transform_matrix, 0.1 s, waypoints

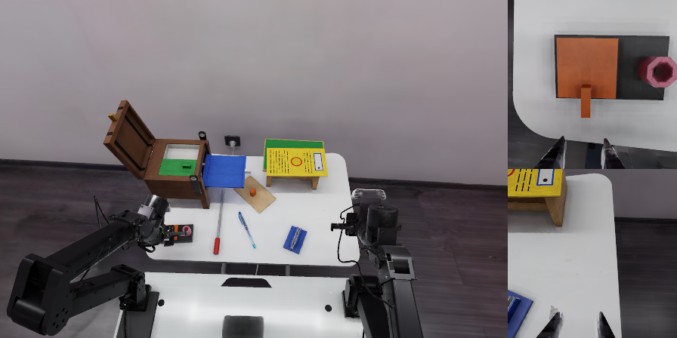R 200 -306 229, 74 -1 -68, -1 -100 0, 22. L 176 267 84, 24 2 -97, 9 -100 0, 25. Camera -185 -49 1007, 57 4 -82, 3 -100 -2
right matrix: 0.676 -0.008 0.737 0.200 -0.002 -1.000 -0.009 -0.306 0.737 0.004 -0.676 0.229; gripper: 0.022
left matrix: 0.965 0.093 0.244 0.176 0.091 -0.996 0.019 0.267 0.244 0.003 -0.970 0.084; gripper: 0.025

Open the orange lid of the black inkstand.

right matrix: 0.678 0.003 0.735 0.200 0.004 -1.000 0.000 -0.305 0.735 0.004 -0.678 0.228; gripper: 0.024
left matrix: 0.965 0.100 0.243 0.191 0.099 -0.995 0.015 0.267 0.243 0.009 -0.970 0.054; gripper: 0.024
